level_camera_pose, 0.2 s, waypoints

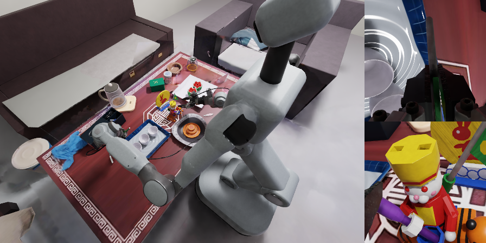R -16 888 769, -92 35 17, 26 22 94, 90. L -355 860 502, -1 85 53, -58 -44 69, 6. Camera 1035, 0 83 56, 100 0 0
R496722442408535517526522594090 L411715375499585553442456569006

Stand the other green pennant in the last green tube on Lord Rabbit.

R496721441409536519527521594091 L415713381502582557435458564000
